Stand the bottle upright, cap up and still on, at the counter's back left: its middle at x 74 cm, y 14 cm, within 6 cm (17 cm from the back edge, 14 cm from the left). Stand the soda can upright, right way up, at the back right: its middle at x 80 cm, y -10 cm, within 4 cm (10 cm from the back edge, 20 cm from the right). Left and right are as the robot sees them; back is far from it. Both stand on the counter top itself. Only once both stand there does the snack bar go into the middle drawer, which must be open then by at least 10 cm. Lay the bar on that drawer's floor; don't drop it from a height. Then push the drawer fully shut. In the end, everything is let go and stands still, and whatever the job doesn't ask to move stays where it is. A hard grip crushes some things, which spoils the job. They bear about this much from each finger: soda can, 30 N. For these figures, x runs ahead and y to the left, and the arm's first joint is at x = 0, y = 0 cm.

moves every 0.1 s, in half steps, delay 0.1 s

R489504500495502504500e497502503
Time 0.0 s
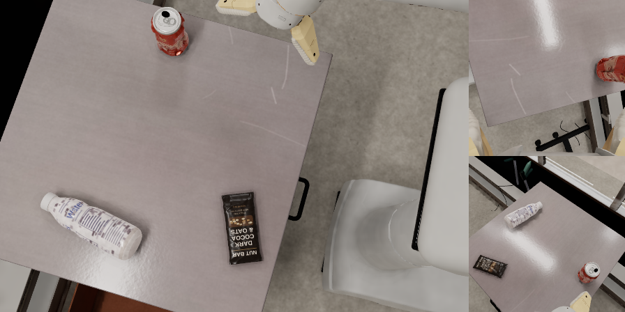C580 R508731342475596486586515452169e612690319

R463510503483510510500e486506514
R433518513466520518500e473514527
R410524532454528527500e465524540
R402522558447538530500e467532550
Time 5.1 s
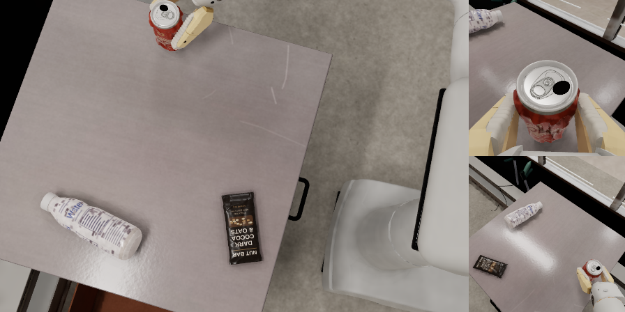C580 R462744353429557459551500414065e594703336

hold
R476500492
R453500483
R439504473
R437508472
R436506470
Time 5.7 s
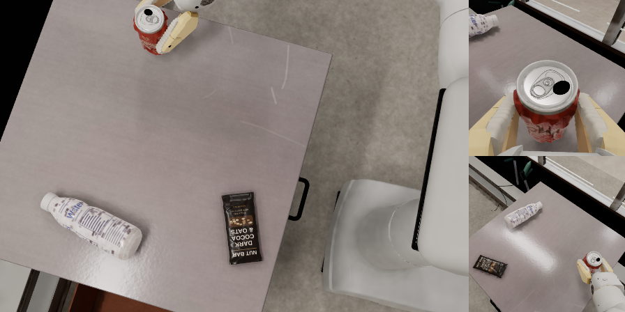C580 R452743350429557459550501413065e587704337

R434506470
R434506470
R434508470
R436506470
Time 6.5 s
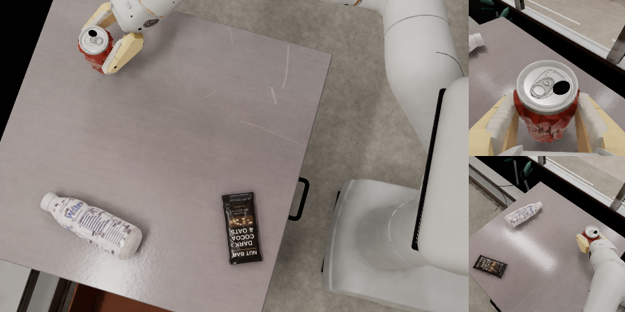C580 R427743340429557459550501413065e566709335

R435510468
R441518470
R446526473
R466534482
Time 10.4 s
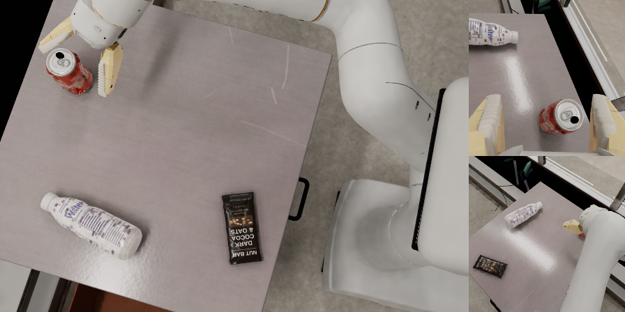C580 R424727321447573456583532454105e548709324

R485534399540442505500e452500455
R484532397540440505500e452500454
R489536398540438505500e455500450
R491532397538438506500e456500448
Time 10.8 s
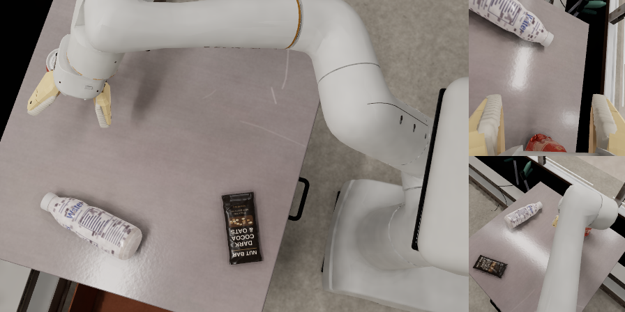C580 R422735302463584460591542505105e539709315

R497530401536440504500e460500448
R501524406531440504500e462500448
R503522414529442503500e465500449
R503522420529446503500e469500449
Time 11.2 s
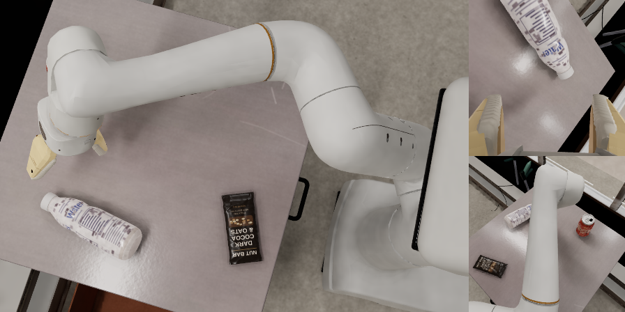C580 R422740284476592468576538553105e532709306

R503520427524450502500e473500454
R506514434522454501500e477500459
R505510447518462502500e481500464
R503506454513470502500e487498471
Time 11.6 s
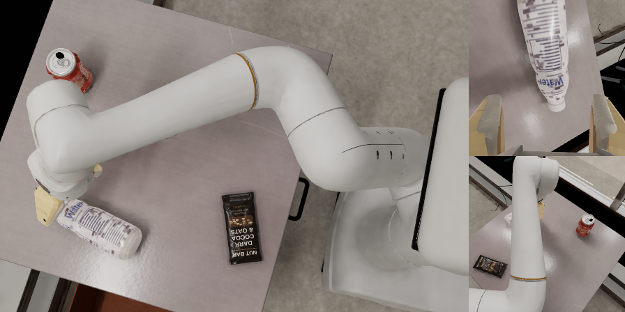C580 R423744271484596476553528580105e527709298

R504506471511478500500e492498477
R502504482506488500500e495500487
R502502493e499500496
hold
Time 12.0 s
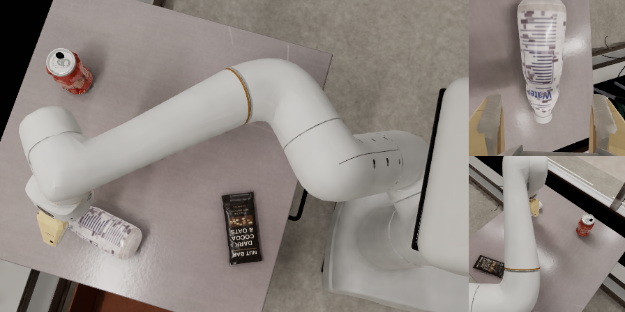C580 R424745267487597480545524586105e525709295

hold
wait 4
R501516496499498496500
R502536493495496491500
R502552493493496487492
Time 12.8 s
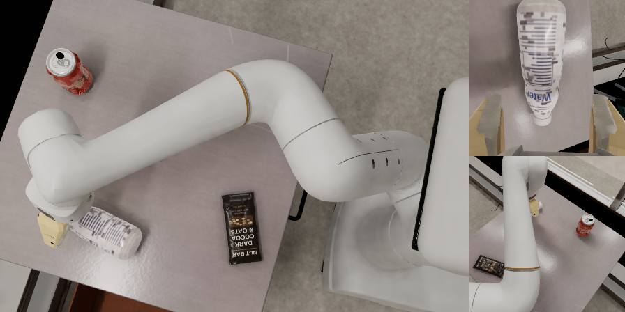C580 R424747266490597478544524586105e524710294

R499556498495498487492
R499554496495498487492e483512489
R501552496493496487500e485510486
R501544496497498491500
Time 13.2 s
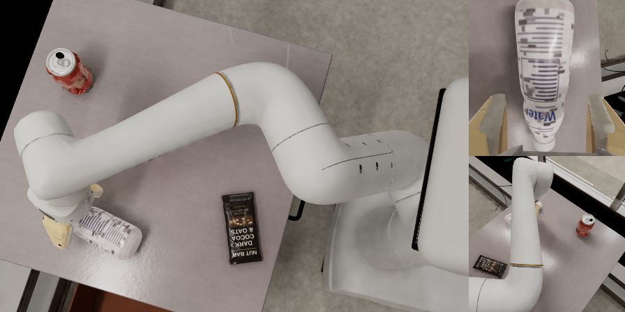C580 R425757265499596473544525586094e521714294

R501538496497498492500
R499522498499500496460
R499510503499500498460
R499504503500500500460
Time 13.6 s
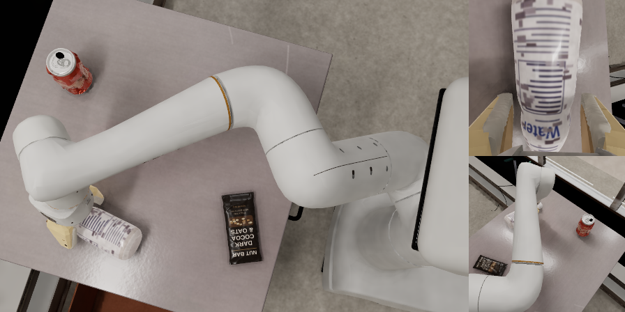C580 R424762264502596472544524586070e519715293

R499504503500500500460e503490486
R501504502500500500460e505488483
R500504500502500499460
R500490500501502504460
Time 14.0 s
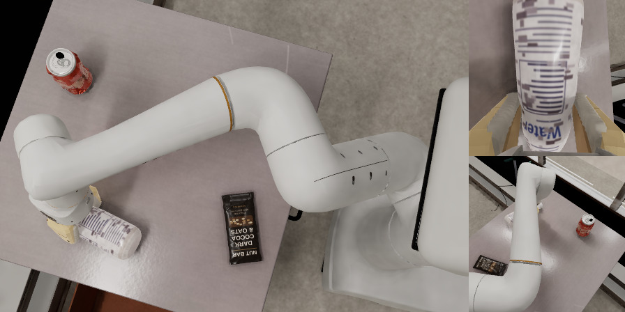C580 R424762264501596472544524586059e520713291

R500478500503502509490
R500460500507504514490
R501446497509504518490
R501448497506504517490
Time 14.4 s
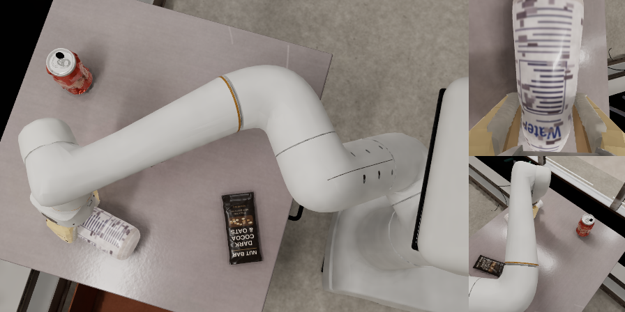C580 R424758265494597477545523586059e524710291

R502456499503502514490e536464489
R500474500501500508490e521478488
R502488495
hold
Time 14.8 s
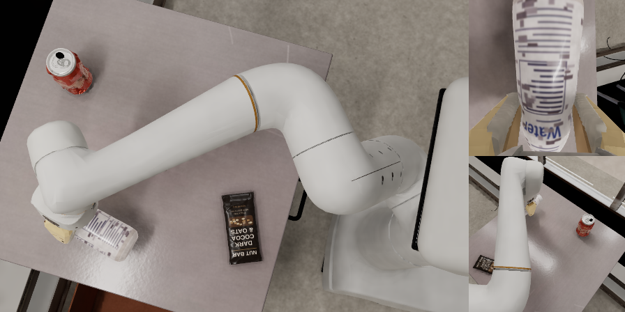C580 R424751264487597480544524587059e529704290

hold
hold
hold
R499490503505502509490
R496484506512504517490
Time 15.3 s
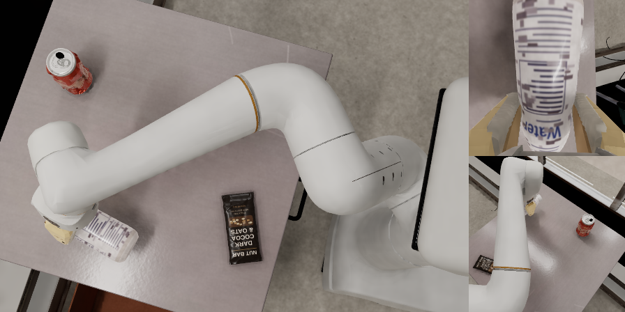C580 R424751265484597482544523587059e531702290

R499472503517504524490
R499466498518504527490
R500462494519502529490
R501462496520502531490
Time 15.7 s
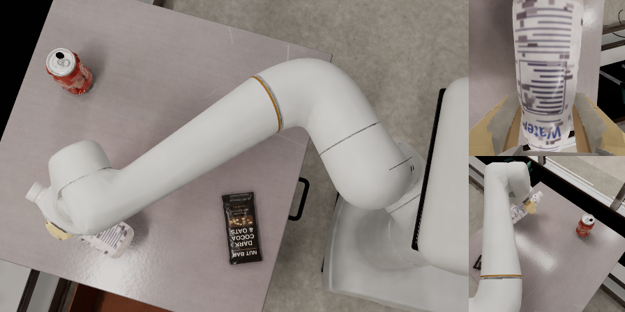C580 R422746267465594498544519588059e540696292

R501464496520502531490
R501464496519502529490
R499468498521502529490
R497472499521504529490
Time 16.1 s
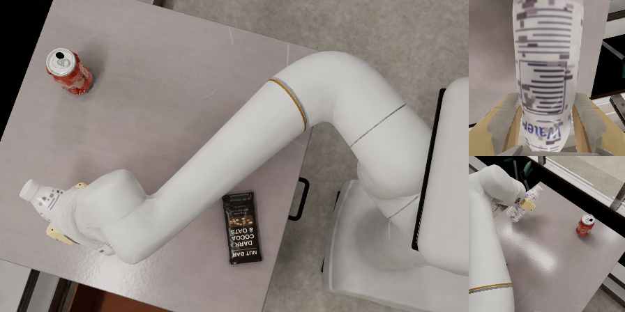C580 R421740268446583514544514589059e548693295

R497474499519504529490
R496476501522502531490
R495480504521502529490
R493484505521504529490
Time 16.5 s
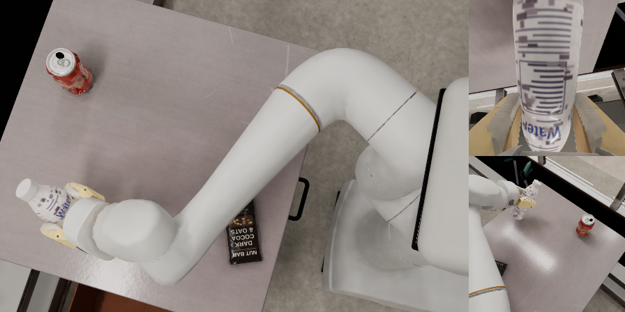C580 R420735269430566528544510589059e552691298

R490488508521504529490
R491492510523504528490
R490494512523504528490
R490496512522504526490
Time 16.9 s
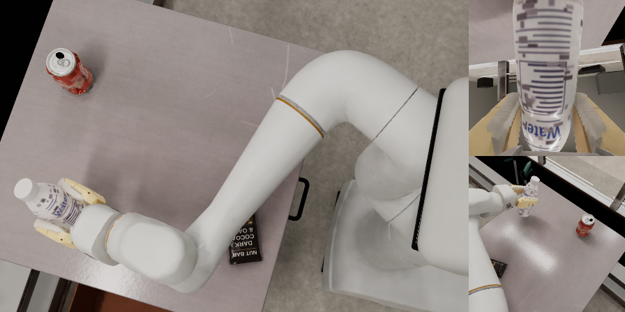C580 R417732271419543539545506589059e552691298

R488502513522506526490
R487506511519506523490
R490510508513502512490
R493510509510502509490
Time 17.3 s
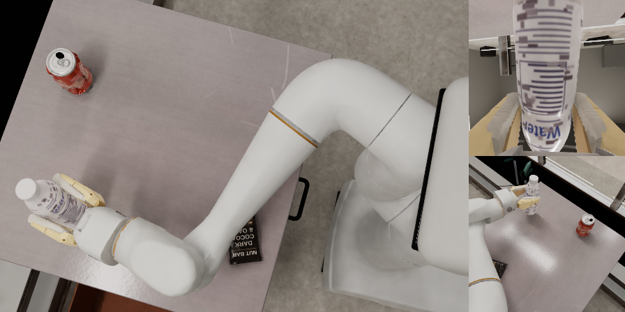C580 R415731273414524546547502588059e550692296

R493506511510504511490
R491510512512504510490
R493510509509502507490
R493510511507502508490
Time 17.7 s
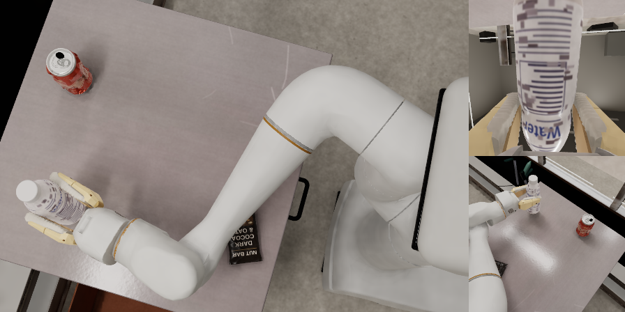C580 R413731274413515548548501588059e548692294

R493506515508504510490
R496508512506504504490
R498508507e493506505
R500504506e496506508
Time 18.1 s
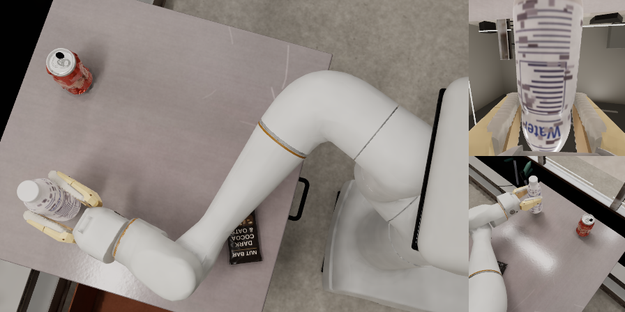C580 R413732274413508549549500587059e546693292

R498504513
R500502511
R499502504
hold
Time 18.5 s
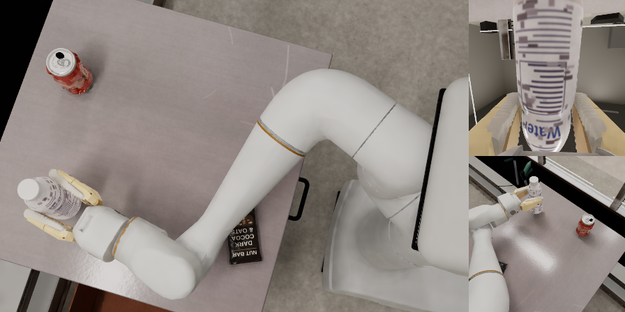C580 R413732276414508550550500587059e545693293

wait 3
R500514500
R500528500
R500530500
R500524500
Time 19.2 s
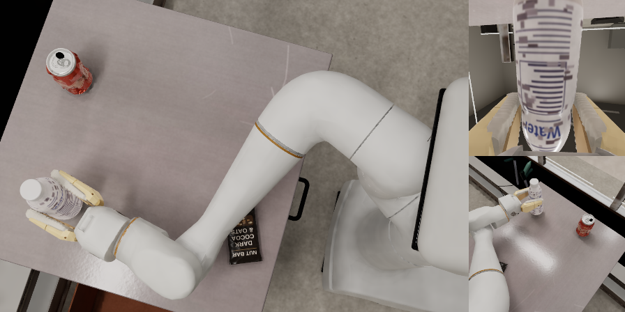C580 R412735276414508550550500587059e545694292

R500520500
R500520500
R500510500502500499540
R502504499502500499540
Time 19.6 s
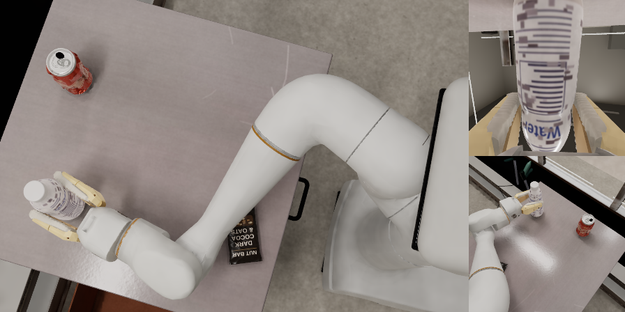C580 R412739276414508550550500587065e544694292

R513496495499500496540
R521488488495498493520
R538466476491498486505
R554456466487498481500
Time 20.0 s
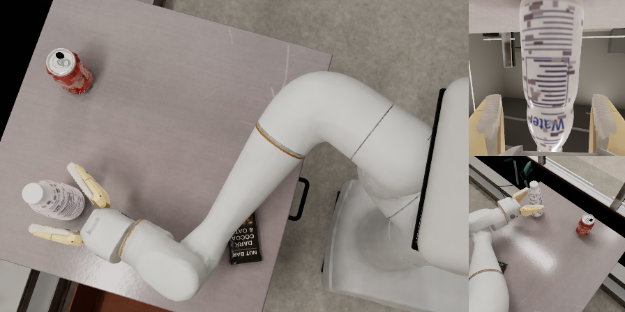C580 R416738274414513550550498586105e546693293

R559442462484498485500
R557444465486500484500
R545454471489500487500
R533464473490498491500
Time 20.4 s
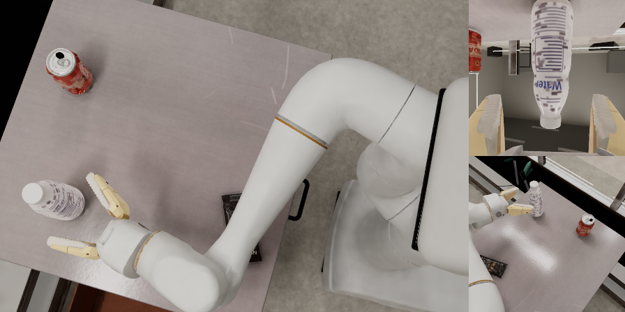C580 R427730268418529549550498586105e553691299

R518480485494498496500
R507490491
R503498497
hold
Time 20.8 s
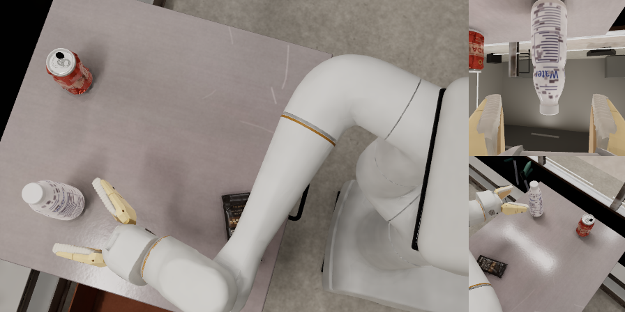C580 R430726266418533547550500587105e555691300

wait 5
R501502504497502499500e501500502
R505510515489504500500e507500508
R510518535480508499500e517500517
R519528553471514497500e527500527
R528534566461520497500e537500531
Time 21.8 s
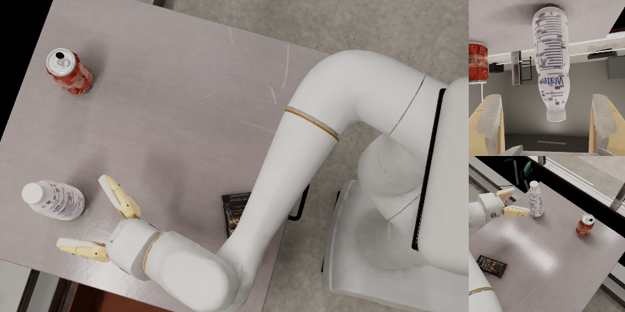C580 R432730270421541546554511583105e559691303

R537538574453522498500e546500539
R545540579445528501500e557500541
R557540582441534500500e564500541
R564542579436540499500e570500536
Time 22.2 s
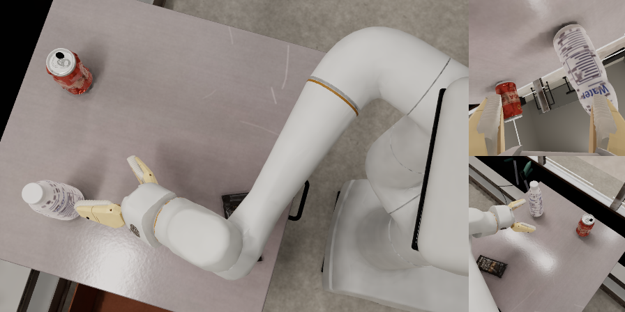C580 R442740283430560539569540561105e569690310

R571538574433544503500e580500533
R576532570431548503500e587500528
R580528565429554502500e588500522
R581520554427558503500e590500515
